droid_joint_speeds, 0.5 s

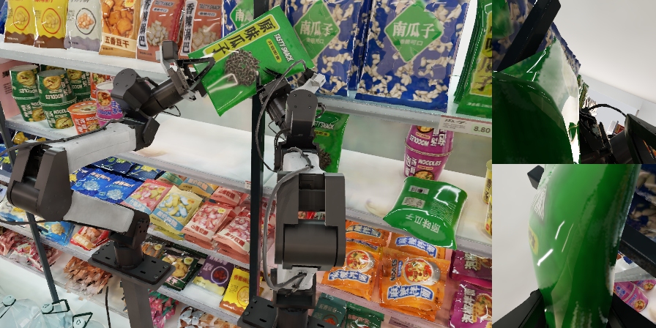R joints 23 55 38 49 -27 74, 257 -23 368, 53 71 47, 66 0 -75, 38. L joints -2 43 36 49 45 -63, 216 82 383, 50 -73 47, -84 -29 45, 97. Camera -536 -372 605, 79 39 -47, 44 -90 0

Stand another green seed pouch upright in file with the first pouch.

[-0.14, -0.02, -0.04, 0.07, -0.13, 0.10, 1.00, 0.10, -0.06, -0.05, 0.03, 0.10, -0.02, 0.00]
